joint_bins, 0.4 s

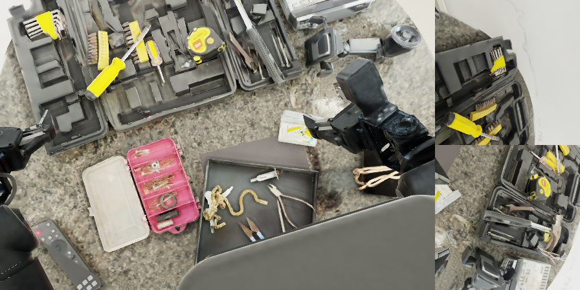R joints 28 -15 5 -144 6 71 18, 318 -205 139, 60 22 -77, 38 -93 3, 72. L joints 10 7 16 -115 -11 47 -41, 457 317 142, 77 -25 -58, -28 -96 4, 107. Camera 159 40 903, 19 -5 -98, -27 -96 0

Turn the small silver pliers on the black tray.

130 123 155 120 121 154 103 148 128 128 128 128 128 128 128 255
